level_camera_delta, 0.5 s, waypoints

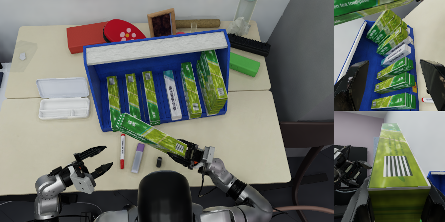R 27 780 228, -81 -55 22, 27 -2 96, 36. L -165 779 197, 83 17 54, 21 79 -57, 59. Camera 1035, 1 91 40, 100 -1 0

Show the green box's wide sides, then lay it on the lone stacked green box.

R503494500452467516487 L500500500500500500501
